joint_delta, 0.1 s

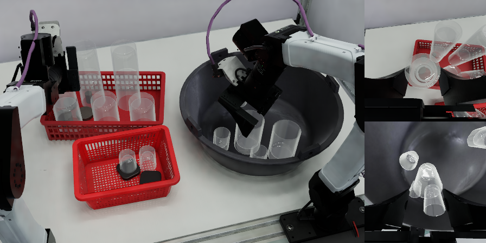R joints 18 80 59 -53 -7 -20, 245 -214 105, 23 20 -95, 64 -77 -1, 83. L joints -13 85 54 7 -4 -2, 438 215 174, 90 -14 -41, -15 -99 0, 65. Camera -434 140 885, 67 -18 -72, -26 -97 0

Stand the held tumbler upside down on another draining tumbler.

R498514477549499499499 L500501489523500499458
